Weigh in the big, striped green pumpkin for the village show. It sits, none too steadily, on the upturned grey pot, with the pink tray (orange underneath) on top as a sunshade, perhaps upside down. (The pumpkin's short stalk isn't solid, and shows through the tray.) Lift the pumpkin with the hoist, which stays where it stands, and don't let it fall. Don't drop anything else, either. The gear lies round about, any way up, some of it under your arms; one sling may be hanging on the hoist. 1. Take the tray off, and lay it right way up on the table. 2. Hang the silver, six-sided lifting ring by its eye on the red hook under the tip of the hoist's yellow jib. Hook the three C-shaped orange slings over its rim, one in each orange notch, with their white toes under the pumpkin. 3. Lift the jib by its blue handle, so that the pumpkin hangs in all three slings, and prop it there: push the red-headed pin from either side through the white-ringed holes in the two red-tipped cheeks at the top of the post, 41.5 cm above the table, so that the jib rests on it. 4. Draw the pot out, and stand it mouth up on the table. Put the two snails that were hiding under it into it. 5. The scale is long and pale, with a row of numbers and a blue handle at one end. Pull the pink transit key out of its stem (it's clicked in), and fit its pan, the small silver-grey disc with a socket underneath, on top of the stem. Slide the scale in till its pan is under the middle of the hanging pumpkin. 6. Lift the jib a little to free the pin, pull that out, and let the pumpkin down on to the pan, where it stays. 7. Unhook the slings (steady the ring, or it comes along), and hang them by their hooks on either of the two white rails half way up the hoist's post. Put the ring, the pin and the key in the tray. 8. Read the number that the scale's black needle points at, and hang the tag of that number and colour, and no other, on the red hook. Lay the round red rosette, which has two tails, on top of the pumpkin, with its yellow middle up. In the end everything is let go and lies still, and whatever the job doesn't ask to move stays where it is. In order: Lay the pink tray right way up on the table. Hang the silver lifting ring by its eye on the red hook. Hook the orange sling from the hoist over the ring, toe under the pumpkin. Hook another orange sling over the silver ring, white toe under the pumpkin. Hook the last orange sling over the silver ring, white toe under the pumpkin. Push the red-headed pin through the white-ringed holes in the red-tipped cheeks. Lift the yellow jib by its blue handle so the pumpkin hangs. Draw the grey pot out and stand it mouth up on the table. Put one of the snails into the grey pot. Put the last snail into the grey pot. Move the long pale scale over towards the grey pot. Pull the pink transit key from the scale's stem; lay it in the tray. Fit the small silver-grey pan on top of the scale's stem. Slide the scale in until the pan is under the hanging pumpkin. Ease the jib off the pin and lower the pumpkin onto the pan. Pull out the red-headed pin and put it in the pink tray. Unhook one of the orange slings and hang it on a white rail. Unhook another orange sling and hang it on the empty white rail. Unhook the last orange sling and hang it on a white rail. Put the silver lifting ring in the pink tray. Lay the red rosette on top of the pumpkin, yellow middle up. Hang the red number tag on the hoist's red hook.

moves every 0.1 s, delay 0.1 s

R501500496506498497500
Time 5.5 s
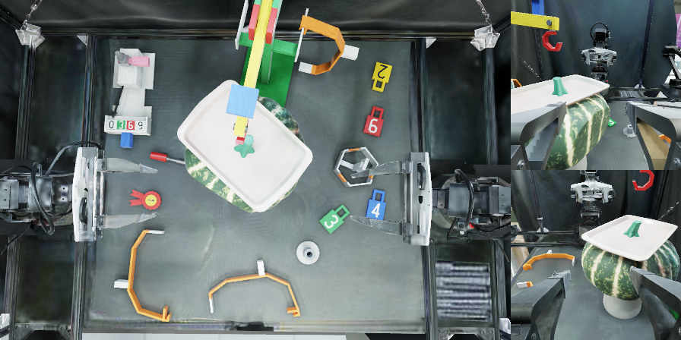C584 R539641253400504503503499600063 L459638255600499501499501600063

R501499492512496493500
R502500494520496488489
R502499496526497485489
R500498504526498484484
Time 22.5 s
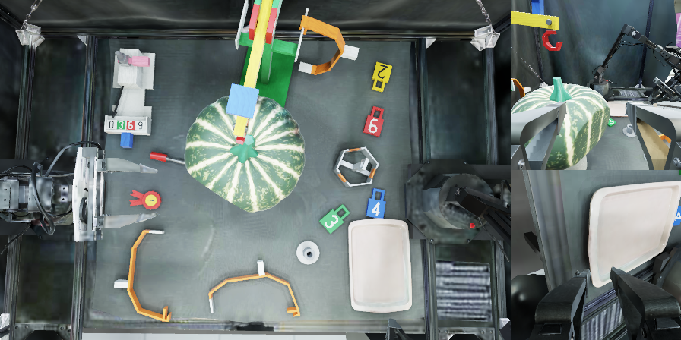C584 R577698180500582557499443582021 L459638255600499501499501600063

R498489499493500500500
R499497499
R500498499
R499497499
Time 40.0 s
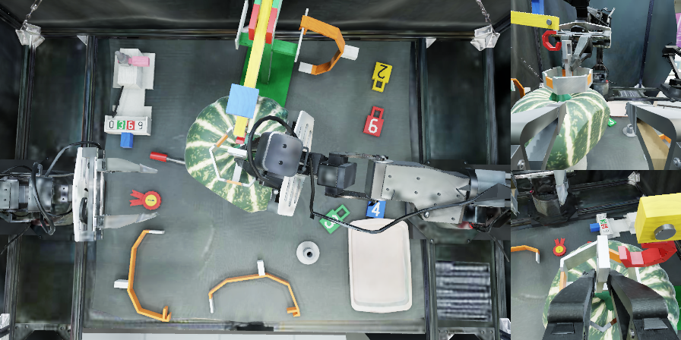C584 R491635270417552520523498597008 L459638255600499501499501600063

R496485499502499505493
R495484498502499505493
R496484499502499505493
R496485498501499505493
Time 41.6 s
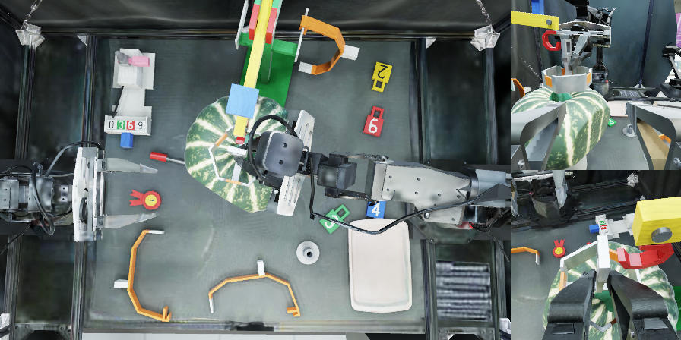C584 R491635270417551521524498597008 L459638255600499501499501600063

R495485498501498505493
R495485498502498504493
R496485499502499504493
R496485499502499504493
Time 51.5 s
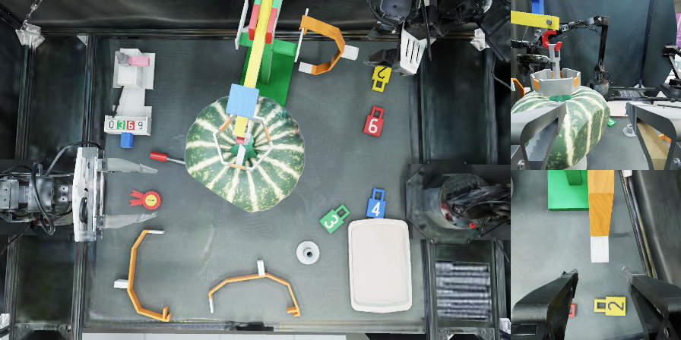C584 R556668330447584511522500598046 L459638255600499501499501600063

R484525502
R488521501
R491516501
R496509501500500500463
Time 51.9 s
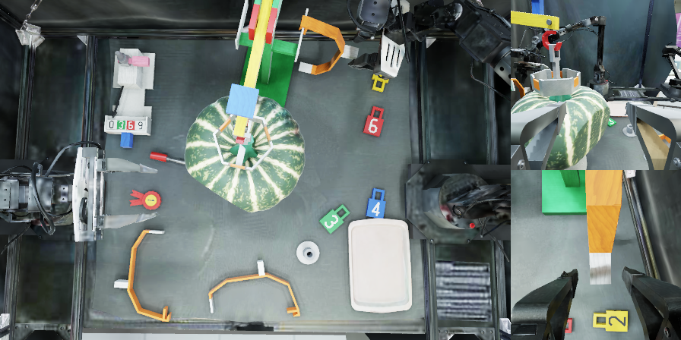C584 R551675331447584512521500598046 L459638255600499501499501600063

R499504500500500500463
R500502499500500500477
R500502499500500500489
R500501499500500500489
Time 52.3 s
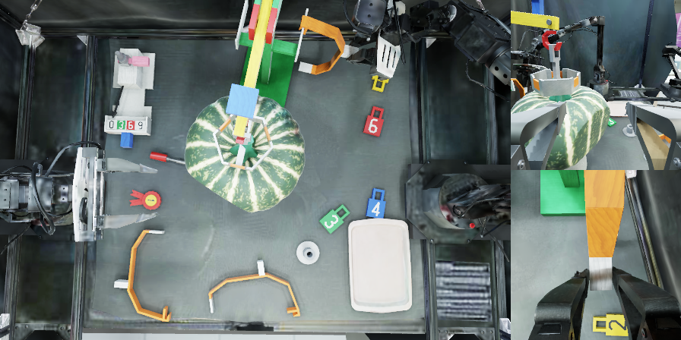C584 R550676331447584512521500598021 L459638255600499501499501600063

R500501499500500500489
R500494501501500500490
R499485502502500501490
R499482502
R499480503
R499481502
R498479503
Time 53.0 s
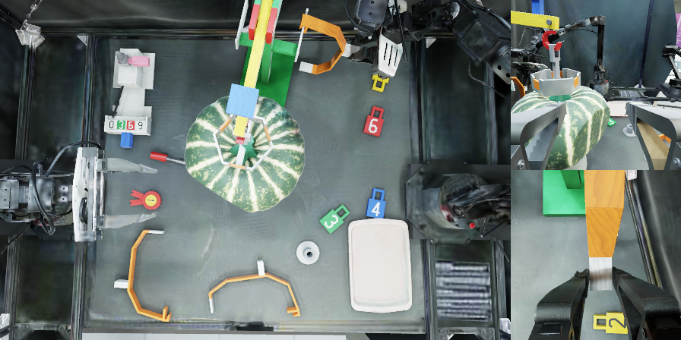C584 R550674331447584511521500598021 L459638255600499501499501600063

R499483503
R499486503
R499491502502501501490
R500495501501501501490
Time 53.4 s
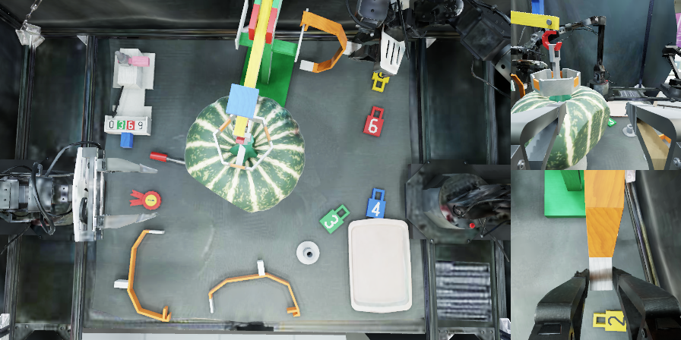C584 R550672331447584511521500598021 L459638255600499501499501600063

R500497500
R500497501
R500497500
R500496500
R500496501
R500496500
R500496500
R500496500
R500496500
R500496500
R501496500
R500496500
R500496500
R501496500
R507492499
R513487499
R520487497
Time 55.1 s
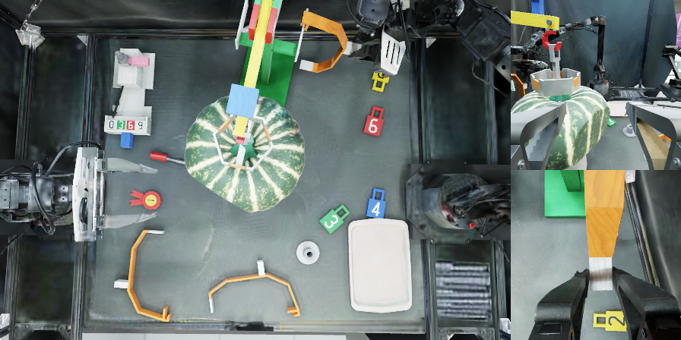C584 R550672331447584511521500598021 L459638255600499501499501600063

R524490497
R529493495
R534494493
R536493487500499500490
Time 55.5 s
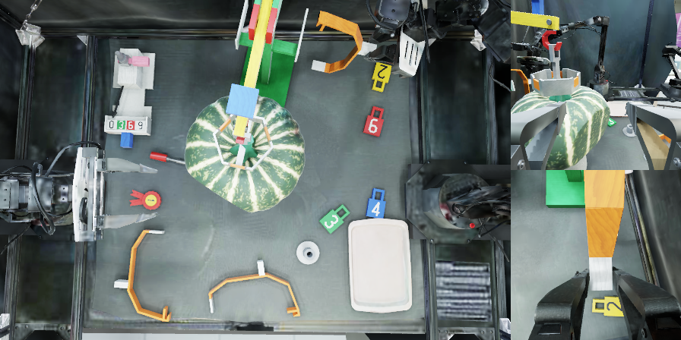C584 R559669329447584511520500598021 L459638255600499501499501600063

R534493481499497500490
R503485467500488499490
R474479455501480499490
R457476440501473498490
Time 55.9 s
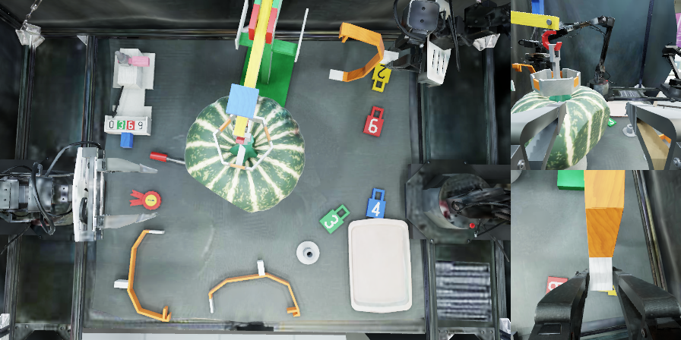C584 R565666321447584507512500599021 L459638255600499501499501600063

R456475433501470498490
R463476439501474498490
R467479446502479498490
R468486464502488499490
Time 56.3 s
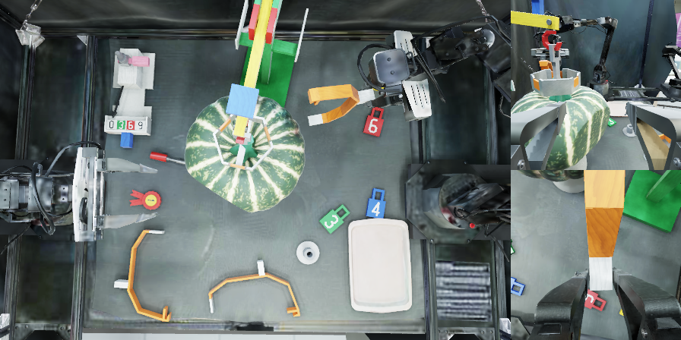C584 R551659299450586488478501598021 L459638255600499501499501600063

R467492478501494500490
R467496488
R467497492
R479499496
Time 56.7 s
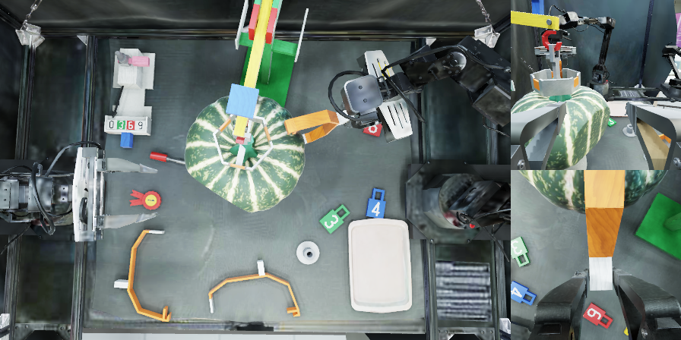C584 R540657290452586484470501595021 L459638255600499501499501600063

R490501499
R498500502
R499499502
R500500502
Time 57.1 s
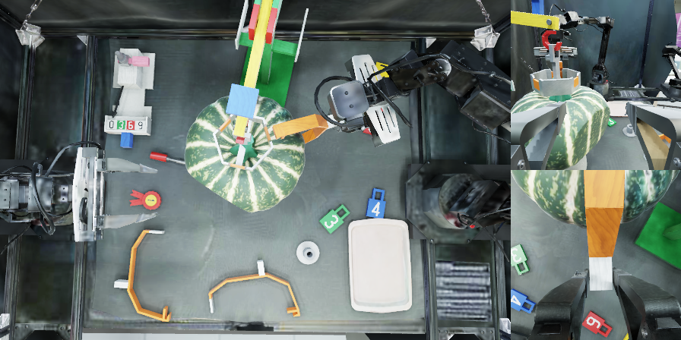C584 R536657289452586485469500595021 L459638255600499501499501600063

R500500502
R500500502
R500500502
hold
R496498504501500500490
R492497508502500501490
R489496506
R488496502
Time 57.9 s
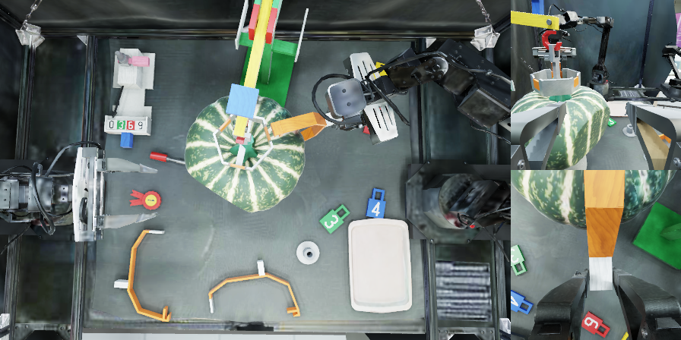C584 R535657290452586485470499595021 L459638255600499501499501600063

R488497499
R488497498
R492497499
R495497500
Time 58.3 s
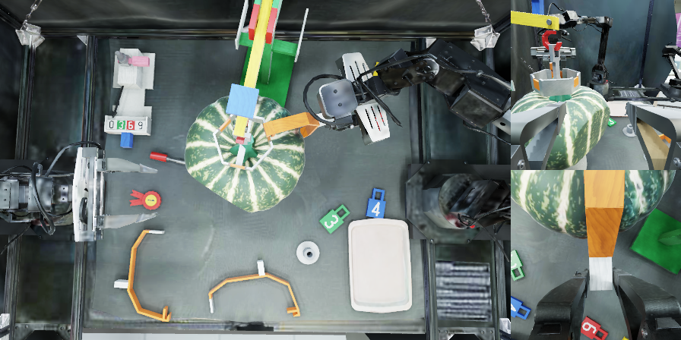C584 R532657290452586486470499595021 L459638255600499501499501600063

R498502500
R500506501500500500490
R501508500
R501509500
